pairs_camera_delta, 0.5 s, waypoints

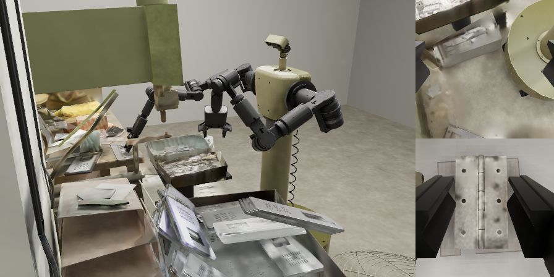R -455 55 2066, -48 87 14, -34 -33 88, 37. L 31 -14 1688, -2 54 84, 100 0 2, 72. Camera 802, 0 -94 -34

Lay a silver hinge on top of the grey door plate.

R: position x=+0 y=+9 z=+3 rotation rx=+0.0 ry=+0.1 rz=+0.1 grip=+13 | L: position x=+0 y=+0 z=+0 grip=-1
